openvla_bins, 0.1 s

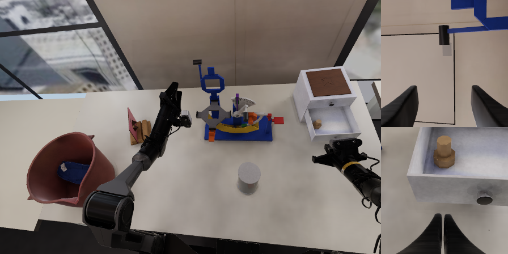R 508 76 791, 7 -39 92, 99 -10 -12, 0. L -49 -131 767, 31 -90 31, 18 38 91, 52. Camera 892, -18 -51 -84

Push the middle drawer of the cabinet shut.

133 129 129 127 130 129 0 128 128 128 128 128 128 132
